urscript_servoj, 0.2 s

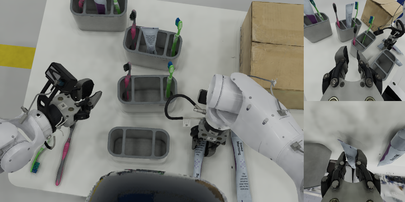R joints -19 -68 -4 -60 13 40 71, 376 -110 30, -34 13 -93, -11 -99 -10, 25. L joints 37 -26 -4 -102 17 -1 11, 458 169 175, 67 -65 -37, -61 -76 22, 24. Camera 143 -5 1283, 27 3 -96, 11 -99 0
servoj([-0.3261, -1.1851, -0.0660, -1.0455, 0.2348, 0.6974, 1.2422]) # right
rq_move(195) # right
servoj([0.6491, -0.4565, -0.0699, -1.7737, 0.2936, -0.0106, 0.1956]) # left
rq_move(199) # left

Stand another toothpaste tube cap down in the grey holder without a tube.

servoj([-0.2266, -1.1333, -0.0875, -1.1709, 0.2633, 0.7702, 1.2835]) # right
rq_move(255) # right
servoj([0.7825, -0.4273, -0.0693, -1.8596, 0.1213, 0.1255, 0.3522]) # left
rq_move(198) # left
